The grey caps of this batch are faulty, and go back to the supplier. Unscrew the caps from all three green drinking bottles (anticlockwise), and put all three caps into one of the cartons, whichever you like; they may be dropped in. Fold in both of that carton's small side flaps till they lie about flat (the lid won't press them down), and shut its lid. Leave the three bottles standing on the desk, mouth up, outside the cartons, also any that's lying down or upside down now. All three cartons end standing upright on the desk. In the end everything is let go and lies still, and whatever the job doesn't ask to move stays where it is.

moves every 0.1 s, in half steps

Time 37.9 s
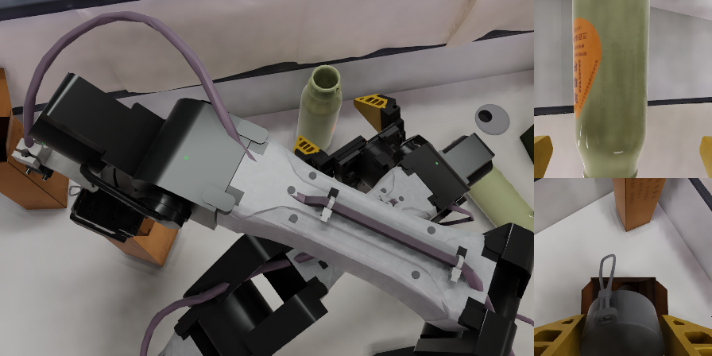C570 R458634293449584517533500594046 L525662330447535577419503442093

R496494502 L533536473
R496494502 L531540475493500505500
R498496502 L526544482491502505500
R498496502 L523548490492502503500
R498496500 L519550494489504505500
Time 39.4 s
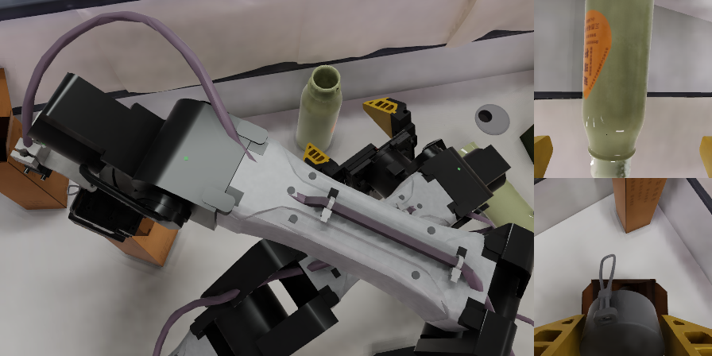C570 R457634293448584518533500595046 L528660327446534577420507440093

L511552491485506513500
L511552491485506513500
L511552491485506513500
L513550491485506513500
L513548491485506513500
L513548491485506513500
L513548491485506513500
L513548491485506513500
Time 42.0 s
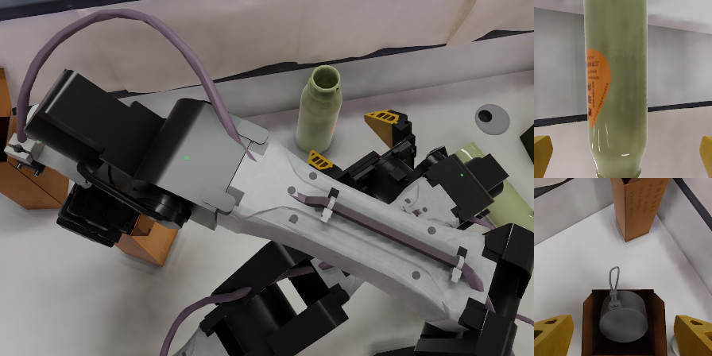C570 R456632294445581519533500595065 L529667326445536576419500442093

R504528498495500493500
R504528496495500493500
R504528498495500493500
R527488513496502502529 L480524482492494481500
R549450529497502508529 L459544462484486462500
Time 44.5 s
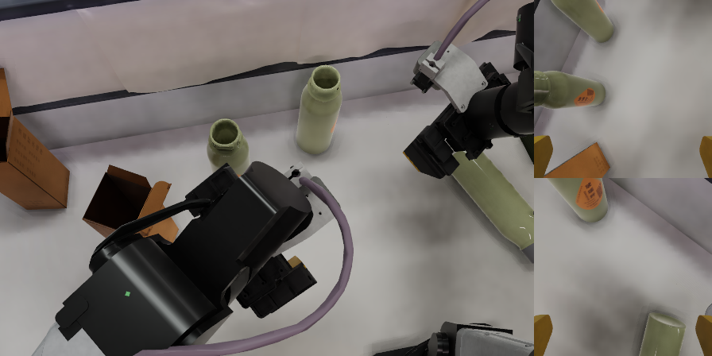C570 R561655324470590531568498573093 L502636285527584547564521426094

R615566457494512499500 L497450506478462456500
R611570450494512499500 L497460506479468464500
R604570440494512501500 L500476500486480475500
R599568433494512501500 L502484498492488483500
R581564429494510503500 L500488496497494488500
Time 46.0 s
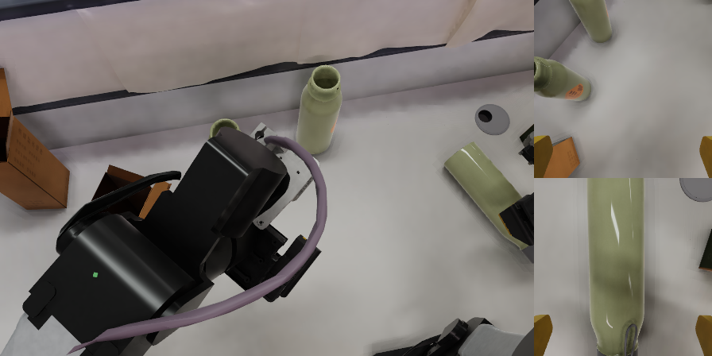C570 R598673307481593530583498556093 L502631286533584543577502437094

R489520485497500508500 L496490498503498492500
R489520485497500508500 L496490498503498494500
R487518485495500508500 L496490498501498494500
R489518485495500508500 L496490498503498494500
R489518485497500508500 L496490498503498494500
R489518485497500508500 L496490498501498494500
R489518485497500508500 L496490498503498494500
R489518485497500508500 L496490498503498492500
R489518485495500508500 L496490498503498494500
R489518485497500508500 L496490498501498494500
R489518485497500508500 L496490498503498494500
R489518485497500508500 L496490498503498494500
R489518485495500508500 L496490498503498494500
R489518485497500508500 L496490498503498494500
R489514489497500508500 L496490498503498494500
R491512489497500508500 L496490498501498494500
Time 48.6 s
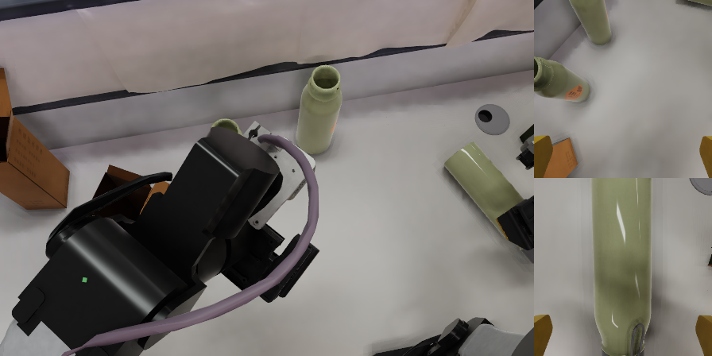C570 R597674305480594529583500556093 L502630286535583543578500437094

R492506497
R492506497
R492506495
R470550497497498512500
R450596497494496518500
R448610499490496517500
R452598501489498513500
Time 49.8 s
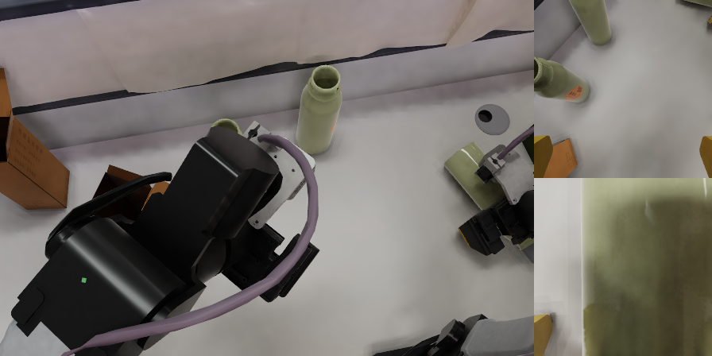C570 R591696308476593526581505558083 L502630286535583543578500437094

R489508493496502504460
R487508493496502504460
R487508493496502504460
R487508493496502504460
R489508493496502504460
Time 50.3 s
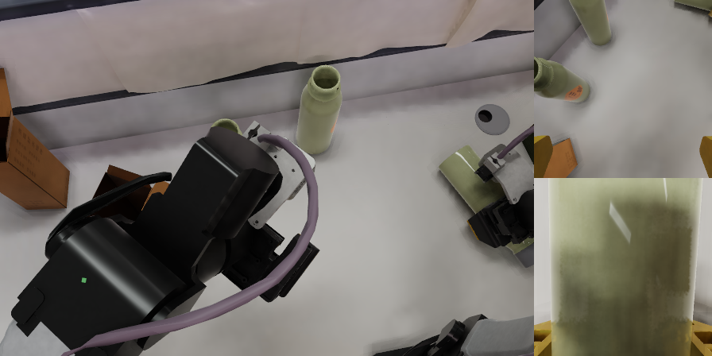C570 R591696308476593526581505558056 L502630286535583543578500437094

R489508493496500504460
R492472499498500502490
R495438506500498500490
R480428502502478480490
R471426509512458461490
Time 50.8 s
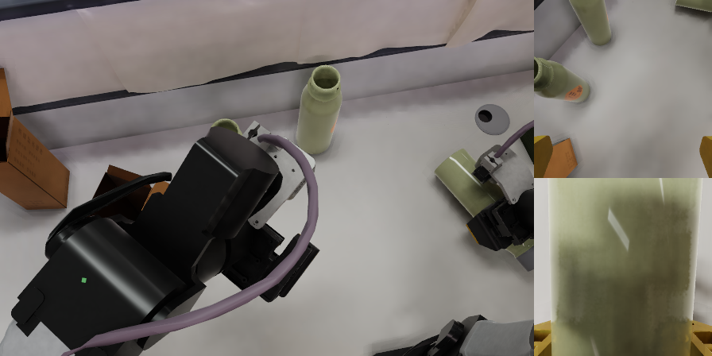C570 R588691305476595519578507562056 L502630286535583543578500437094

R461430506515442447490
R462438496514438443490
R467446487514438439490
R472448481514438437490
R476448480516438435490
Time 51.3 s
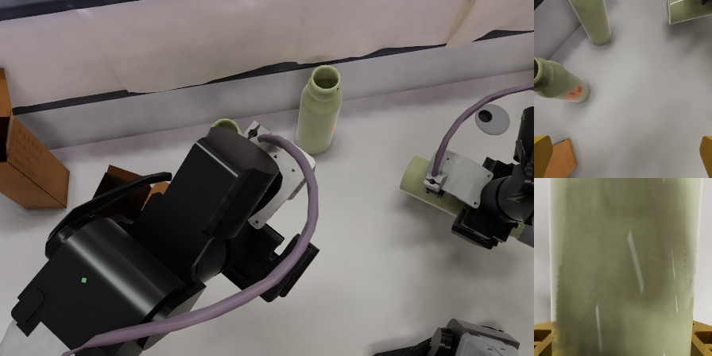C570 R578679305502597525541477588056 L502630286535583543578500437094

R480448480518438433490
R482448478518440433490
R482448478521442432490
R484450480523442432490
R486450483527444432490
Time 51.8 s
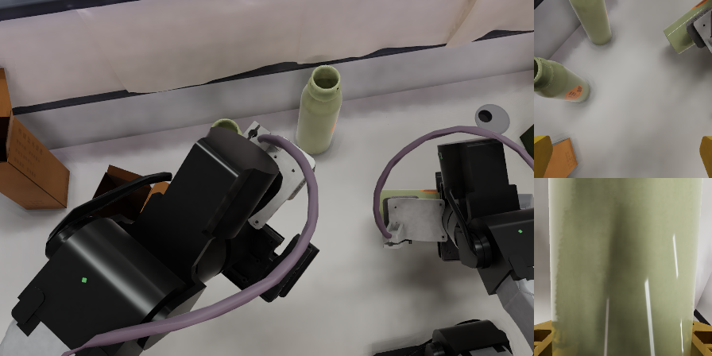C570 R568670301521587544484459590056 L502630286535583543578500437094

R485454485529444430490
R483454486529444430490
R479466490525444430490
R474474496523444432490
R468482495520444434490
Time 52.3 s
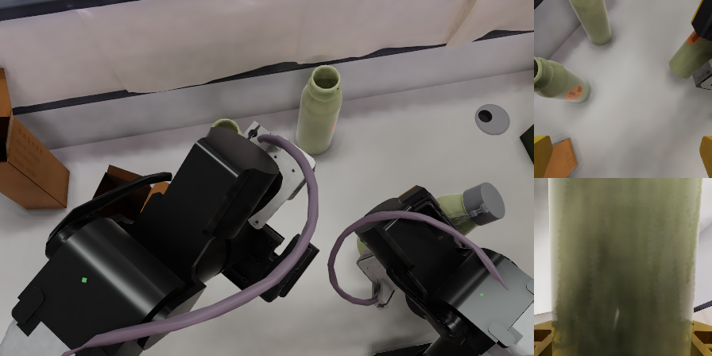C570 R558667296525572565430468563056 L502630286535583543578500437094

R462486494518444433490
R458488494518444433490
R454488494520444434490
R455490490522444436490 L513500495499518506500
R453490485526442438490 L527502489497536512500
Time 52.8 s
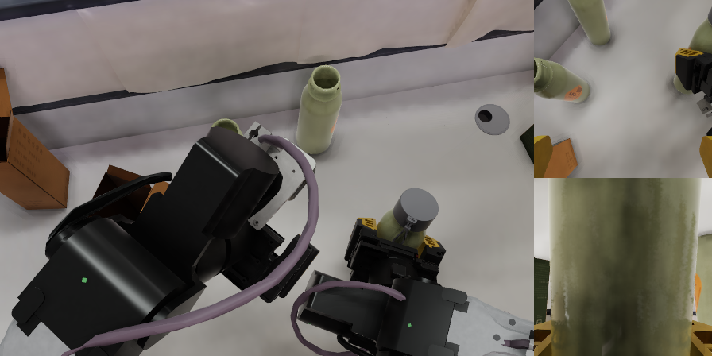C570 R547669293521561576404497528056 L502630286535583543578500437094

R453488483528442440490 L544508486494558520483
R452488481530442443490 L558510485492572525483
R456486482531446449490 L562510484492582523491
R461486484530450455490 L564508482492586519500
R469482489528460464490 L558504481493580513500
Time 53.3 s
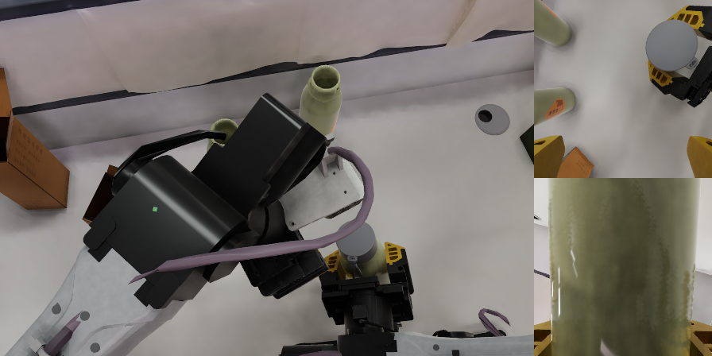C570 R536671286507548587406533489056 L510634284533592520544503410078

R475482492527466468490 L554504481495574508500
R484480498522476480490 L546502484496562504500
R491480505519484488490 L540502486496554502500
R495478508517490494490 L531500489498538500500
R495480508515490495490 L523498490498524500500
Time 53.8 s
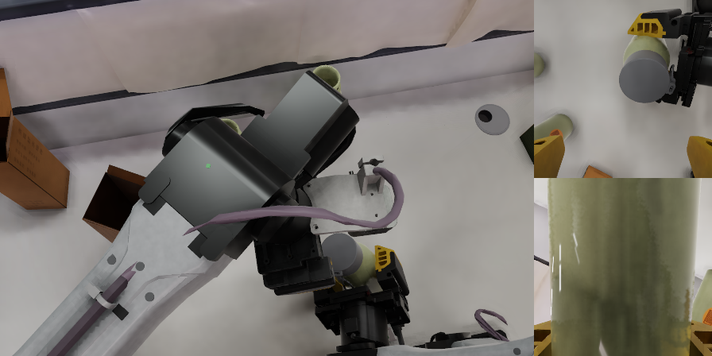C570 R534671284503544590411542482056 L515636282534594506515501401078

R495480508515492495490 L517496490498516498500
R497480508515492495490 L515496493498510498500
R497480508514492497490 L515496493498508500500
R495480508514492497490 L513496493498506500500
R497480508514492497490 L515496493498506500500
R497480508514492497490 L513498495498506500500
R497480508514492497490 L513498495498506500500
R497480508514492497490 L513498495498506500500
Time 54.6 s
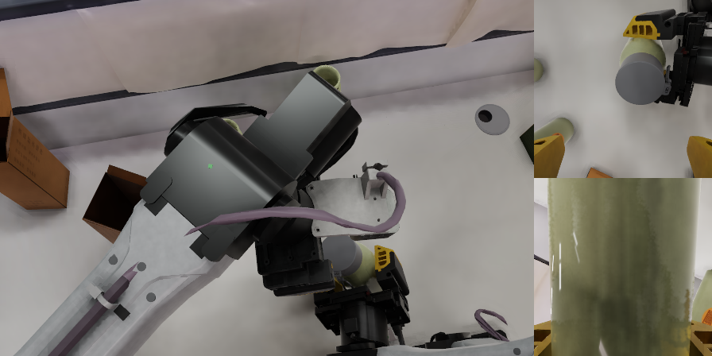C570 R534671284503544590412543482056 L516636282534594506512501401078

R497480508514492497490 L513498495498506500500
R495482506512494499490 L513498495498506500500
R498486504510496499490 L511498495
R498490504506498501490 L506500497
R498494502 L504498498
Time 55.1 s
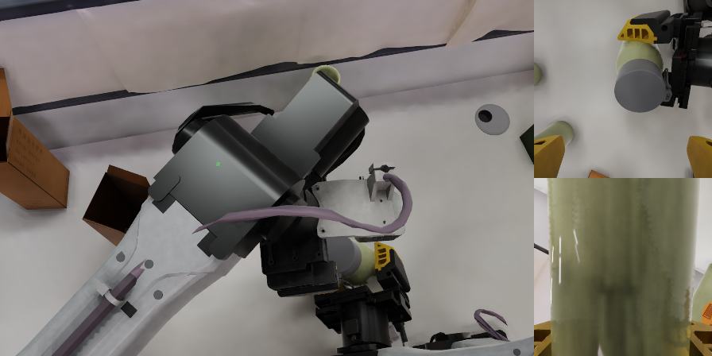C570 R534670285501540592413545481056 L517635281534594504510501401078

R498496502
R498496502
R498496502
R498496502
R498496502
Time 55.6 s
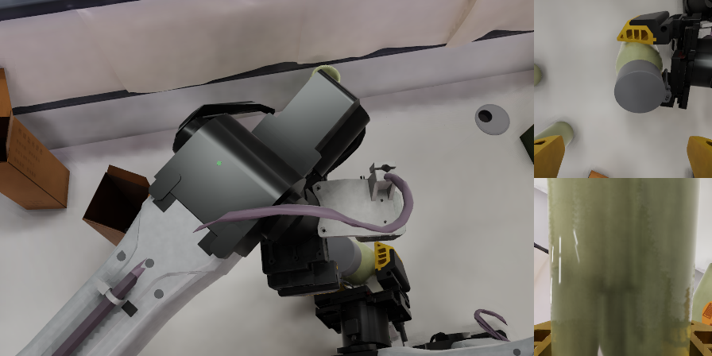C570 R534669285501539592413545481056 L517635281534594504510501400078

R498496502
hold
hold
L505520494504524496500
L511538489511548495500
L518550484519570492500
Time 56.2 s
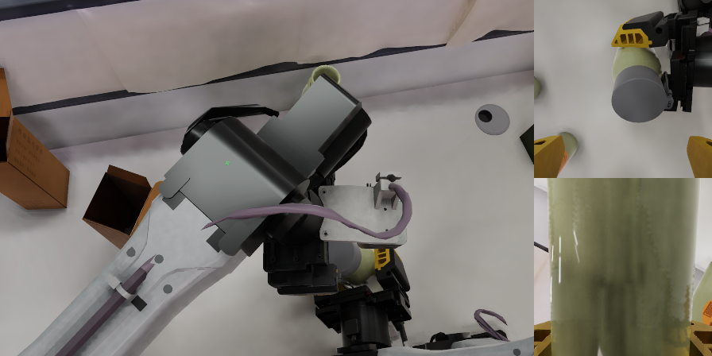C570 R533669285501539592413546482056 L519639281536593502497503400078

L518544478525582488500
L520544478521566488500
L522548480515546491500
L518550484508524497500
L511548489504510500500
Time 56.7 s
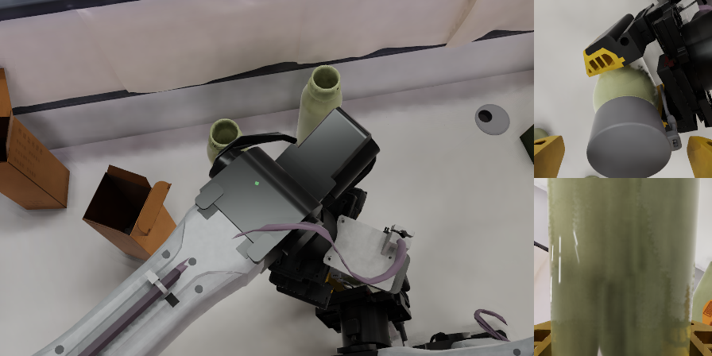C570 R533669285501539592413546482056 L525650279541591498465513407078

L503532492
L496518496
L494512497
L492510499
L492510499500500502460
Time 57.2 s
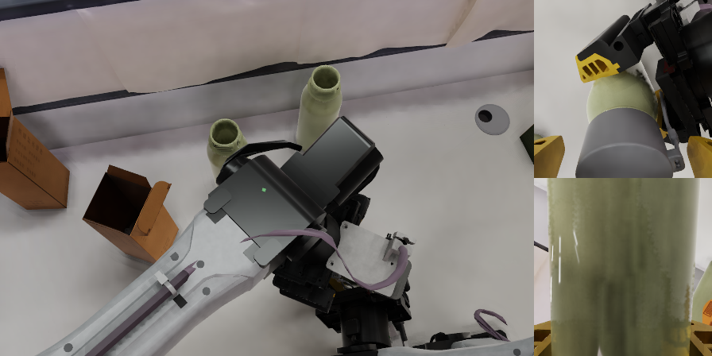C570 R533669285501539592413545482056 L526652279541591497463514408067

L492510497500500502460
L492510499500498502460
L492510499500498502460
L492510497500498502460
L492510499500498502460
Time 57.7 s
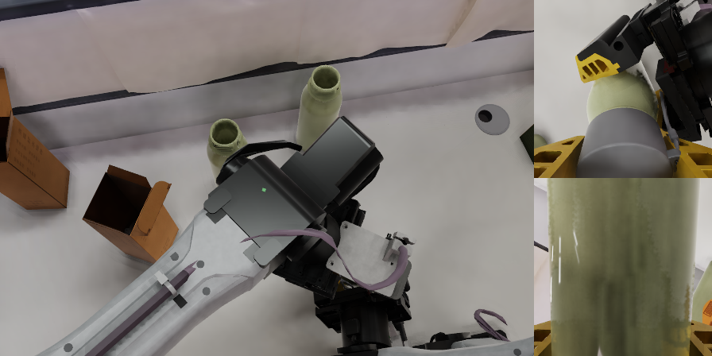C570 R533669285501539592413545482056 L526652279541591497463514408046

L492502499486468503490
L490496499472438501490
L490496499454398502490
L492496499440368502490
L492498499431348503490
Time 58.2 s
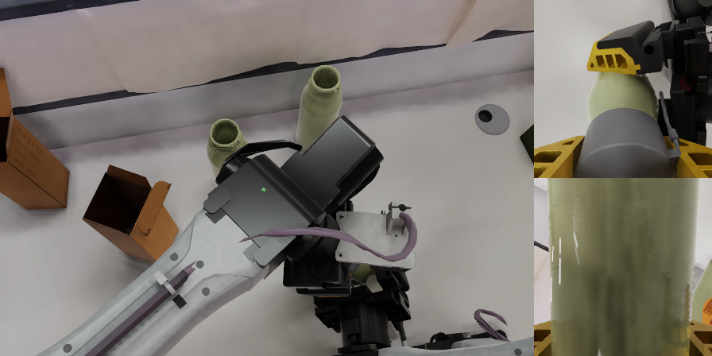C570 R533669285500538592413545482056 L525651279540591497495500400046

L494498499425338503490
L494496499425334503490
L494496501425332503490
R502502498 L492492503427336503490
R502504498 L489488505429340503490
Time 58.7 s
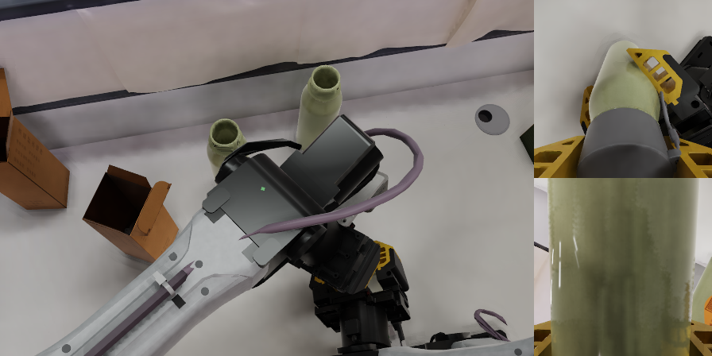C570 R533669285500538593411543482056 L526651278541591497581462456046

R502504498 L483476504450386501490
R502502498499498494490 L479462506472428499490
R502500500501498494490 L475454506488462497490
L473448505496478496490
R503504514503510508490 L456438520506476499490
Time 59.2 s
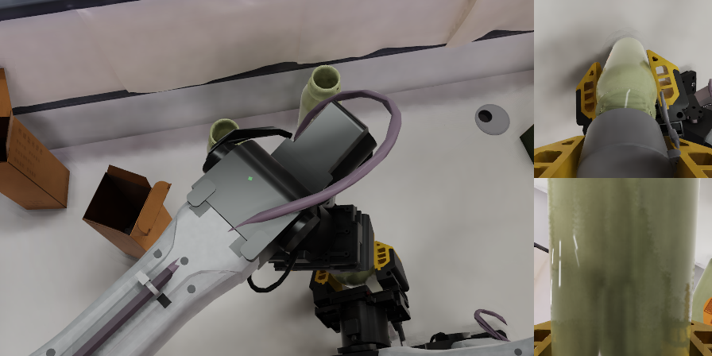C570 R533669285500539592411543482056 L523645278540592496592460496046

R503506528504520520490 L438430534516470502490
R495492552507538535490 L413418552530456505490
R491476567510548541490 L392410562537446508490
R494464580514552542490 L371408562541438510490
R500462584516554544490 L364408557543432512490
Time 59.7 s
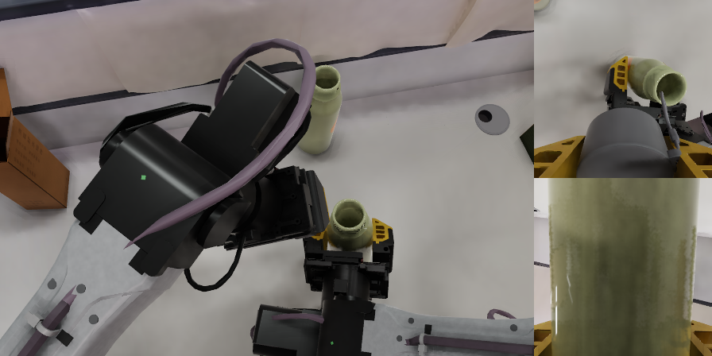C570 R532667297517539590402515512056 L507630286536591519591461514046

R514470582517550536490 L355416548539426514490
R519480578517546532490 L349420544537422512490
R519516548512530517490 L340430537531414509490
R520546522508516503490 L336436530527410509490
R518556506502506496490 L347476521509408509490
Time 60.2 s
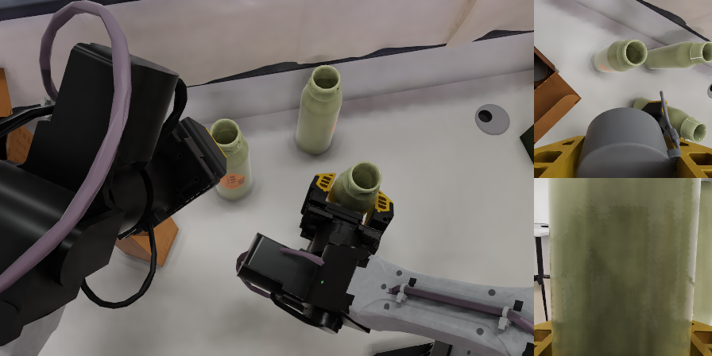C570 R534667308531537588406496535056 L482617293518587547580460545046

R522552500501506492490 L360514517495408508490
R516530500501504494490 L387548507481416506490
R512516499 L409568503471424505490
R512516497 L434580498467436505490
R512518497 L446578495467444505490
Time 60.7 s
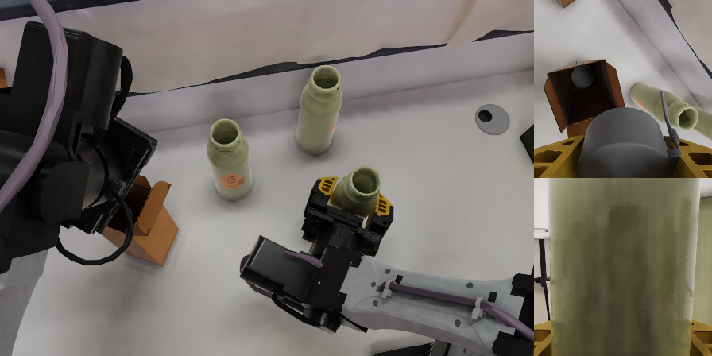C570 R535672308533536587407498536056 L463625295493593536548472583046

R512516497 L459562490474456503490
R512516497 L465550489480462504490
R512518497 L471534491487474505490
R512518497 L475522492493482507490
R512518497 L478514494495486508490
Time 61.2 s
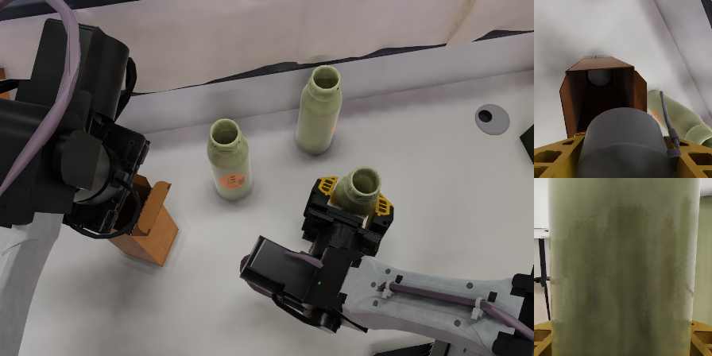C570 R535672308533535588407498536056 L461631294490596525535480591046

R512518497 L478514494495488508490
R512518497498502496540 L478512494495490508490
R510518497496502496540 L478512494497492508490
R509516495494502497530 L478512494497492508490
R504510496 L478512494497492508490
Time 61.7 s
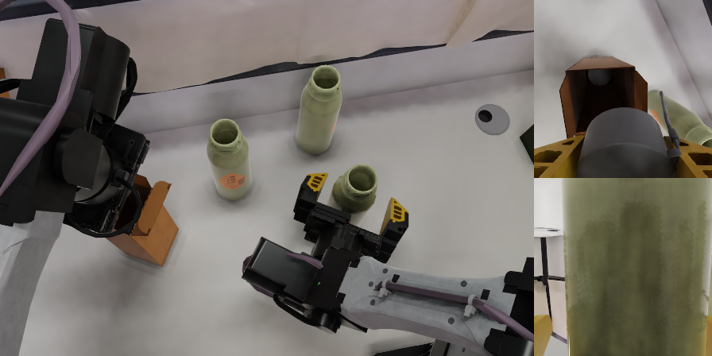C570 R536673308534534588407499536093 L461631294490596525534480592046

R502508498 L479512492497492508490
R502508498 L479510492497492508490
R502508498 L478510494497492508490
R486498483496498504500 L478510494497492508490
R471488467493496505500 L478510494497492508490
R455476449495496514500 L478510494497492508490
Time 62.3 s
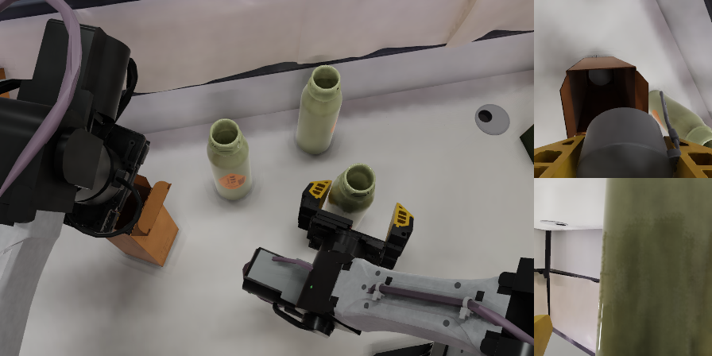C570 R536671305536535587407509535093 L461632294490596524534480592046

R444468438500500524500 L478510494497492508490
R442488436499512556500 L482506494497492508490
R439508440496522586500 L488502497499494506490
R444534452488530603500 L492500497
R454552461482530603500 L494500497
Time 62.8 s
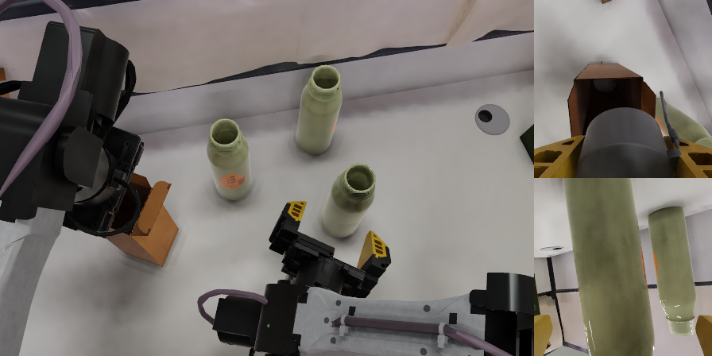C570 R526670295526545585411478539093 L459633294486596523532482593046

R446548473478528604500 L496502498
R446540475473524596500 L496502498
R438534478469520591500 L496502498
R432530477467516589500 L496500498
R430526479465514587500 L496500496
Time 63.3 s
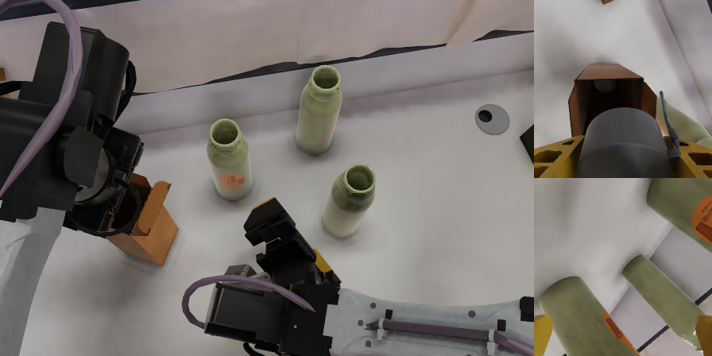C570 R511676294499563578448433553093 L459633294486596523532482593046

R428522479463510587500 L498500498
R426516481461508589500
R424512479459506588500
R424512477456504586500
R424514477452500584500
